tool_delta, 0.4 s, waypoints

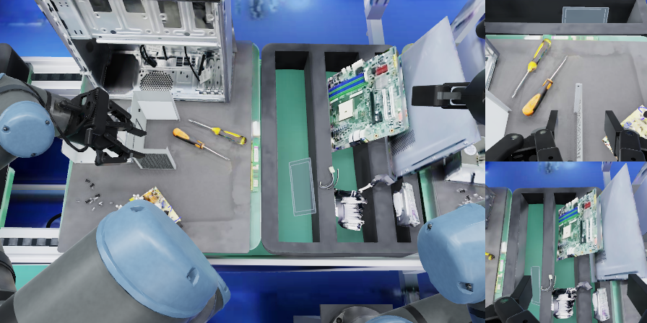R 308 550 301, -2 88 48, 100 2 0, 88. L -225 823 334, 65 76 0, 1 0 -100, 46. Camera 985, 0 94 34, 100 0 0

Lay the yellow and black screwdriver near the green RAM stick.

L572484544500500500501
